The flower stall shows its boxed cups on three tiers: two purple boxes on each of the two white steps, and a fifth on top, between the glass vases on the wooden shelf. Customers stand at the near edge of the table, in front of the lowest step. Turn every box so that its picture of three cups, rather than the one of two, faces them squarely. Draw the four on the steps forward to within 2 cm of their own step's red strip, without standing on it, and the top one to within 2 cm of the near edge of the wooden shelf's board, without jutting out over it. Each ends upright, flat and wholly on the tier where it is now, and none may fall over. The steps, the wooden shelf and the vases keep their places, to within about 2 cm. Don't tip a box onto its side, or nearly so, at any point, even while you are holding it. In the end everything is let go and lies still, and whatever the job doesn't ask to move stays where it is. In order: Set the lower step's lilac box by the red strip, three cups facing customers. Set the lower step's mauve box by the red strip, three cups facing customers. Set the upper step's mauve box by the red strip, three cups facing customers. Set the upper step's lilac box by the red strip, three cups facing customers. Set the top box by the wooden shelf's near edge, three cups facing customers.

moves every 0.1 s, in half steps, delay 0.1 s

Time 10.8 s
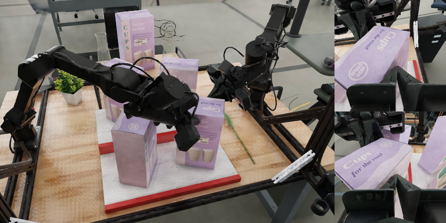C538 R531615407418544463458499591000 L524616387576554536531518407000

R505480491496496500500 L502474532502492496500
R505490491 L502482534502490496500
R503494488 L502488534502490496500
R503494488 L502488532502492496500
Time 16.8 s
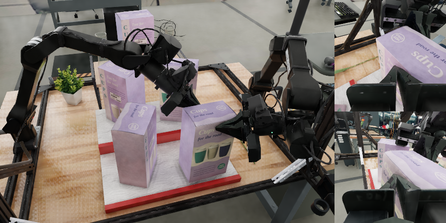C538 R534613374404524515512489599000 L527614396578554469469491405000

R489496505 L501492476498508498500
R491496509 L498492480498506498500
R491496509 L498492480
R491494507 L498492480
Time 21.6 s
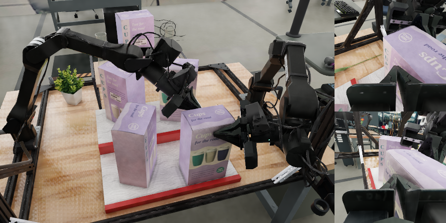C538 R533617373404523516513488598000 L527617399579554470469492405000

R501500492 L497500508
R501498490 L497498510
R503498492 L497498510
R501498494 L499500506
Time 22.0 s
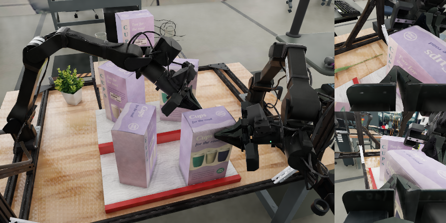C538 R533616371404524516513488598000 L527617400579554470469492405000

hold
hold
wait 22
R500488496500498498500 L494490501500498500500
R499476494499498496500 L490482503
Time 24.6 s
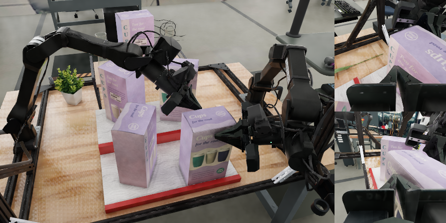C538 R533616371404524516513488598000 L526617401578554470469492405000

R499476492 L488480502500496500500
R495478493499496494500 L482486498502494502500
R493480491495494489500 L476490497502492502500
R491482491496494487500 L472492495502490502500
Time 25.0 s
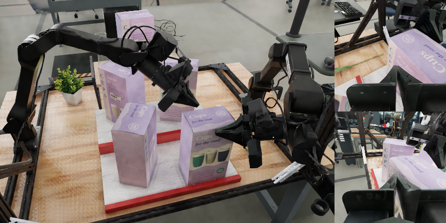C538 R532611369405528513510489599000 L523613400579555474473493404000

R491480493497494490500 L472492497500490502500
R489480493497494492500 L474492497500492500500
R489482495497492492500 L472492495500492500500
R488484497495492491500 L472490495502490500500
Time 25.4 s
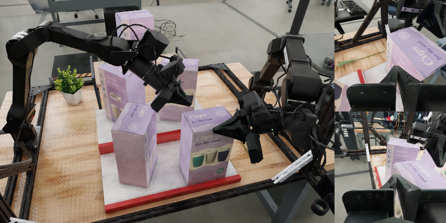C538 R530608368407535508505490599000 L517611399580556478478493403000

R488488497497492492500 L472492495502490502500
R486490498497494492500 L474490495500492500500
R486492500497494494500 L474490495500492500500
R486492500495494493500 L472492497502490500500
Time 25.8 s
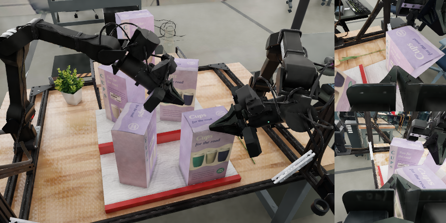C538 R527606367409541503500492600000 L512609398581556484484494401000

R484492502495492493500 L472490497502490500500
R486494502497492494500 L472490495500492500500
R483498504497492494500 L472490495500492500500
R485498504497492494500 L472494495500492500500
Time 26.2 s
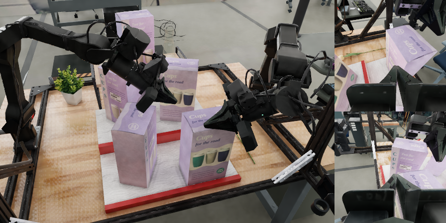C538 R524604368411545498495495600000 L507607397582557489490495401000

R483498504497492494500 L472492495500490500500
R483498504499492496500 L472494495500490502500
R483498506497494496500 L472492495500492500500
R483500506497494494500 L472494497502492500500
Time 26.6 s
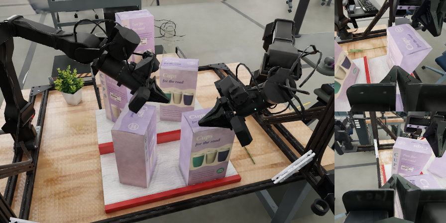C538 R521604369413548492489497599000 L501606395582557494496496400000

R483498506497492494500 L472494497502490500500
R483500506497492496500 L472496495500490500500
R485502506499492496500 L472496495500492500500
R483500506497494494500 L472496495500492500500
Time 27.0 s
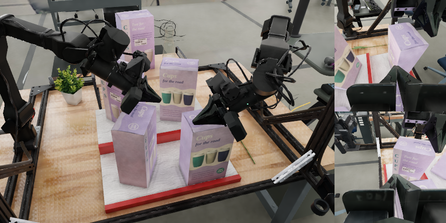C538 R517604370415551487485500599000 L496605394582557500502497400000

R483502506499494494500 L472496495500492500500
R483502506497492494500 L472498497500492500500
R485500506497492494500 L472496497500492500500
R485502506497494494500 L472498497500490500500
